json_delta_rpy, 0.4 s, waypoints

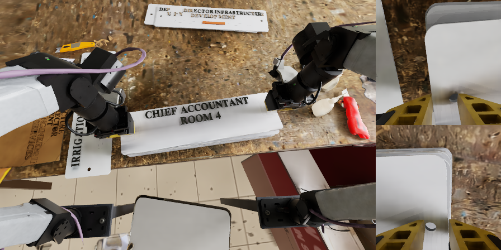R 287 -274 81, -1 13 -99, 9 -99 -13, 22. L 223 167 82, -4 -13 -99, 12 -99 12, 23. Camera 54 4 554, 36 -3 -93, -4 -100 2

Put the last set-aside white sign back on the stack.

{"right": {"position": {"x": -6.9, "y": 4.0, "z": -8.9}, "rotation": {"roll": 2.5, "pitch": 1.0, "yaw": -0.2}, "grip": 0.24}, "left": {"position": {"x": 20.8, "y": -10.2, "z": -13.6}, "rotation": {"roll": -3.1, "pitch": -3.5, "yaw": -0.5}}}
